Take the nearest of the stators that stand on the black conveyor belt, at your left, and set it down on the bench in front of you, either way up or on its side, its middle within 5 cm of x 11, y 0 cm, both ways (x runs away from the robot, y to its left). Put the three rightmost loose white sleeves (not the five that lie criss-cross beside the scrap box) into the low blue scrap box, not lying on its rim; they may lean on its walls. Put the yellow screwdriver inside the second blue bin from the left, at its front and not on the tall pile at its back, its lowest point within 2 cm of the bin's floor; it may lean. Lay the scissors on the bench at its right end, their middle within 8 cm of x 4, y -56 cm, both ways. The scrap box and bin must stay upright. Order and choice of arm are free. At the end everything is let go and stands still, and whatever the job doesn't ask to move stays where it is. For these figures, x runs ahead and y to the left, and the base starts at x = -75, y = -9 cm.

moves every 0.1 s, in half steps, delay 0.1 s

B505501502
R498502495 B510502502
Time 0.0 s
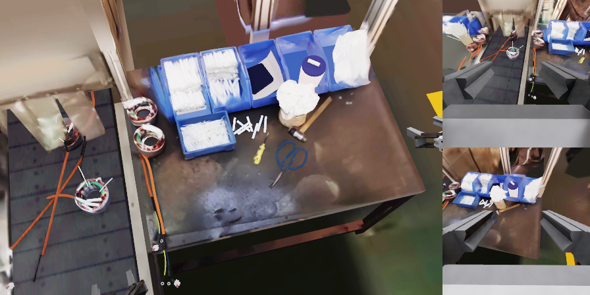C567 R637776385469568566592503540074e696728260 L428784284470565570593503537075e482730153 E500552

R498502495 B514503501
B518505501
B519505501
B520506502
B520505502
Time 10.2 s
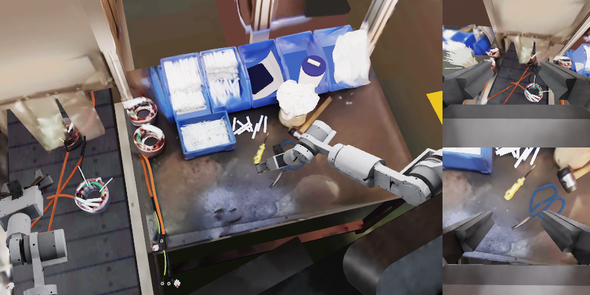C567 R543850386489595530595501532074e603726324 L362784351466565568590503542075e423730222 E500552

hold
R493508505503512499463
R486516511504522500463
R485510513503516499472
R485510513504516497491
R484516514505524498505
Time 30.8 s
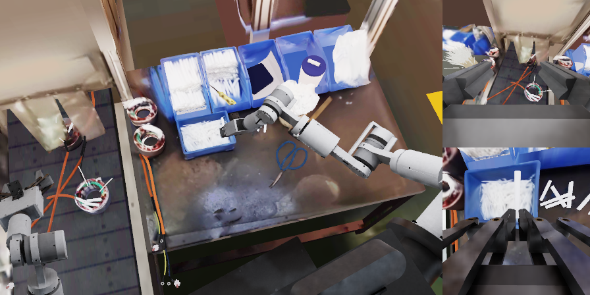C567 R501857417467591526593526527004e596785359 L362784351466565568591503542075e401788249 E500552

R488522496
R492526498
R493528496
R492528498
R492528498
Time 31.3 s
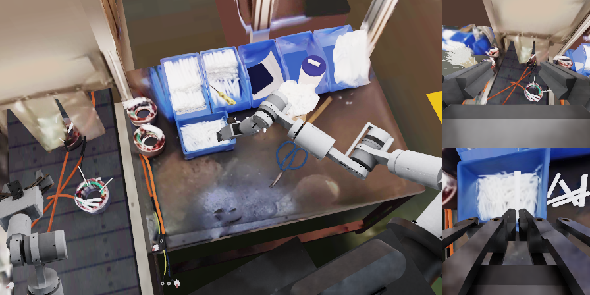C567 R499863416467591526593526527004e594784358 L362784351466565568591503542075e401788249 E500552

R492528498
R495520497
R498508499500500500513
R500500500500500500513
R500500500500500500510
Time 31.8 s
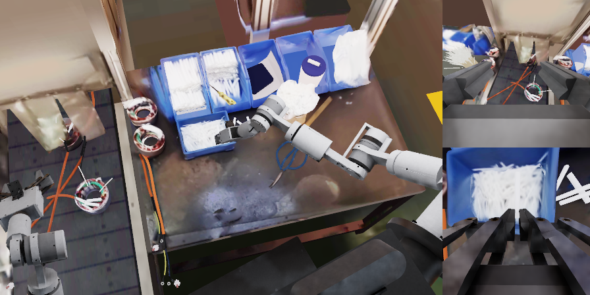C567 R498867416467591526593526527013e593784358 L362784351466565568591503542075e401788249 E500552

hold
hold
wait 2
R500476500
R503450499
R518436496
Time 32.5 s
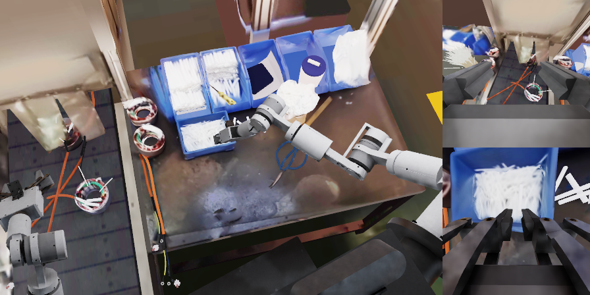C567 R497862415467591526593526528015e594784358 L362784351466565568591503542075e401788249 E500552

R535432493
R539446493
R542466492
R525484495
R508498497
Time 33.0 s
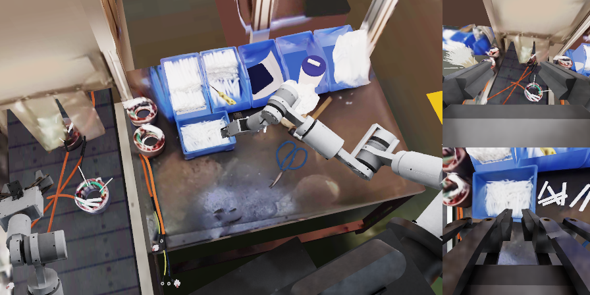C567 R505849414467590527593526528015e599786358 L362784351466565568591503542075e401788249 E500552

hold
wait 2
R505504507498504499500e499500502
R518516527496510496500e492492512
R535532547491520491500e483482525
R547540562487528487500e475472537
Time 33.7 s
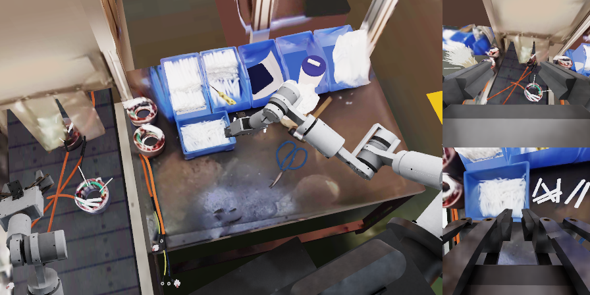C567 R510853418472593525595524519015e598784361 L362784351466565568591503542075e401788249 E500552

R558544563481534484500e469464545
R563540556479536485500e467456548
R564538541477536484500e470454547
R559532525477534484500e470452547
R551524510478530487500e473454540
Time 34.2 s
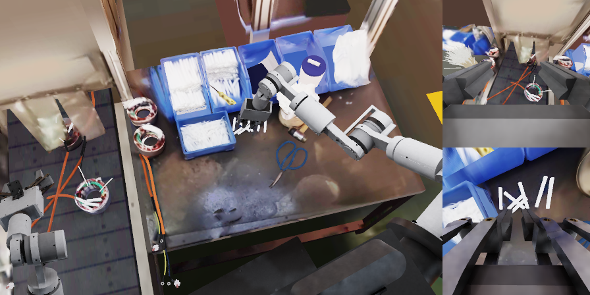C567 R526864430493599512598509484015e590774371 L362784351466565568591503542075e401788249 E500552

R541516498480526490500e479462532
R529510492484518492500e486470524
R517504493491510496500e490480515
R505500498e497496505
hold
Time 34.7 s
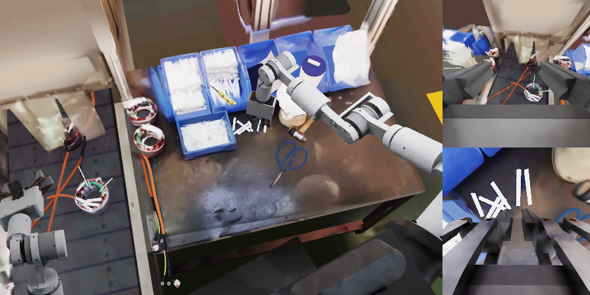C567 R532866429499600501595501469015e586766378 L362784351466565568591503542075e401788249 E500552

hold
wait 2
R503510508
R505518516
R508520520
R507518521
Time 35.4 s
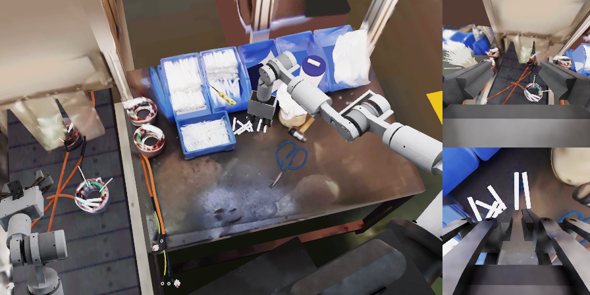C567 R534870431500600501595500468015e586764380 L362784351466565568591503542075e401788249 E500552

R504510515
R502512510
R502522510
R502526510
R502520510
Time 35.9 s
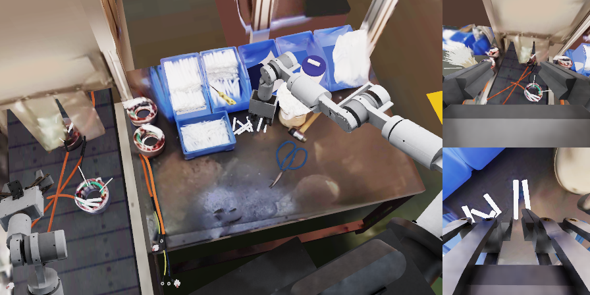C567 R535875434500600500595500468015e584758384 L362784351466565568591503542075e400788250 E500552

R499514506e479458519
R498512504
R499512502
R500512500e493516492 Le497504505
R500504500e492508494
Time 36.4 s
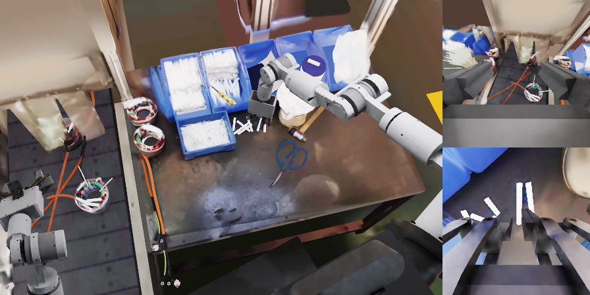C567 R535877436499600501595501468015e581752387 L362784351466565568591503542075e400789251 E500552

hold
R500502500500500500490
R500502500500500500490
R499500502500500500494
hold
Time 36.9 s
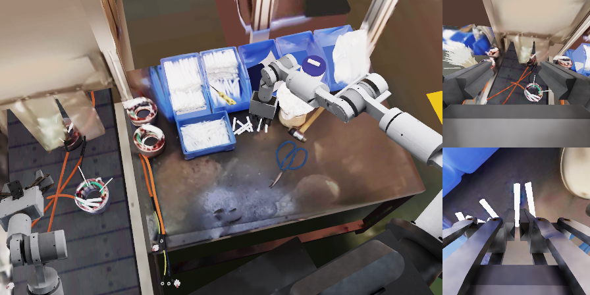C567 R536878435500600501595501468006e581753387 L362784351466565568591503542075e400789251 E500552

hold
hold
R500496500500500500506
R500490500
R489462495504496502500e546592462
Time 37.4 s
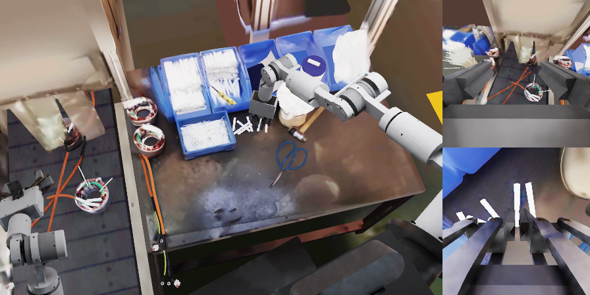C567 R535877435500600500595500468006e583756385 L362784351466565568591503542075e400789251 E500552

R479436489507490504500e560618447
R460442464512476508500e552604441
R446458464516472513500
R443468467518472513500
R440466468518470513500
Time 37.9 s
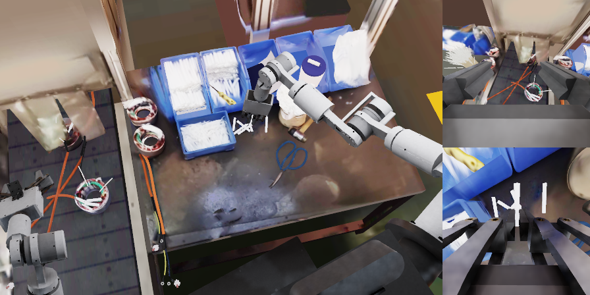C567 R523861433490599513598512486006e591773375 L362784351466565568591503542075e400789250 E500552

R440466468518470513500
R437464469518472513500
R437464469519472512500
R437464469519470512500
R446468470514472512500
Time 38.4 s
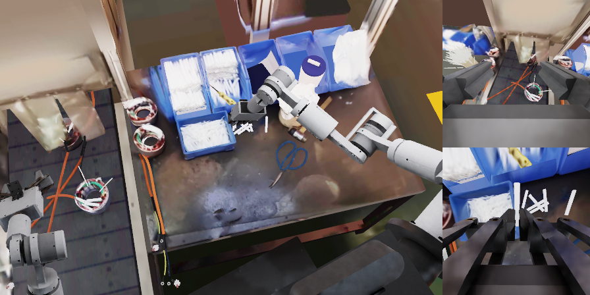C567 R508851426474593525596523515005e595781368 L362784351466565568591503542075e400789250 E500552

R451472473512476511500
R472486484506488505500
R491500491
R496502494
R496502496
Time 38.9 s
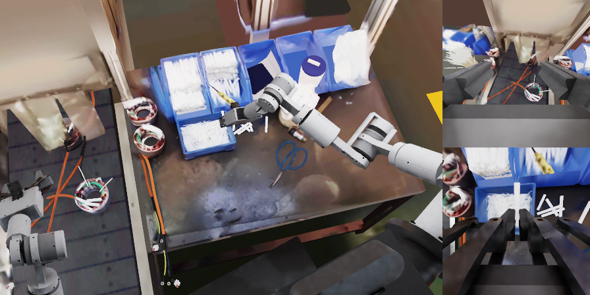C567 R502847423467590528593526526005e596783365 L362784351466565568591503542075e400789250 E500552

R496502496
R498504495
R499502497
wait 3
R493512496
R487520494
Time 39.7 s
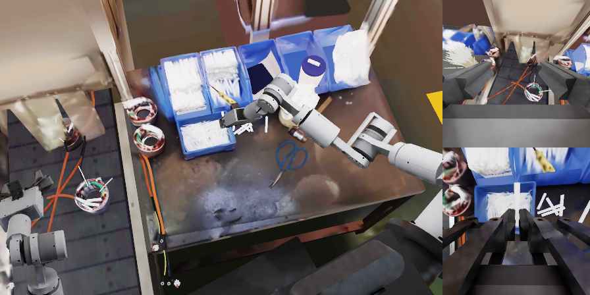C567 R501849422467590527593526526005e596783365 L362784351466565568591503542075e400789250 E500552

R486524493
R486524493
R484524492
R486524493
R485524495
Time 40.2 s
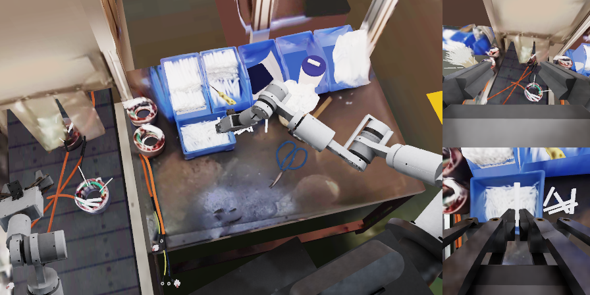C567 R498855420467591526593526527005e594783363 L362784351466565568591503542075e400789250 E500552

R488516496
R493518496
R495524497
R495528497
R495528497
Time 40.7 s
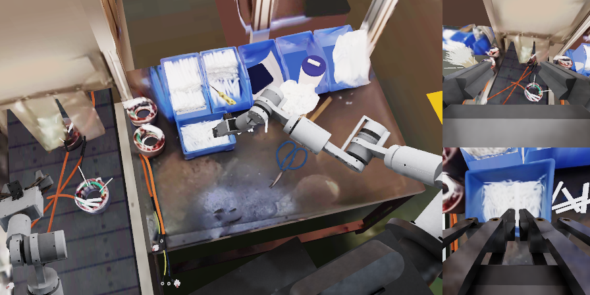C567 R496861419467591526593526527005e592783362 L362784351466565568591503542075e400789250 E500552

R493528496
R493528496
R495526497
R496514500500500500520
R500504500500500500520
